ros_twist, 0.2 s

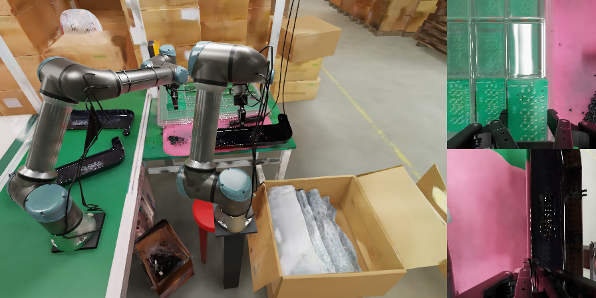R 482 -420 851, -61 0 -79, -79 0 61, 7. L 669 -72 893, 0 0 -100, -100 -7 0, 59. Camera -503 -207 1670, 71 -8 -70, -11 -99 0

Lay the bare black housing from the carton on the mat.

right_twist: {linear: {x: 0.000, y: -0.001, z: -0.011}, angular: {x: 0.00, y: 0.00, z: 0.00}}
right_gripper: {position: 0.000}
left_twist: {linear: {x: 0.000, y: 0.000, z: 0.000}, angular: {x: 0.00, y: 0.00, z: 0.00}}
left_gripper: {position: 0.019}
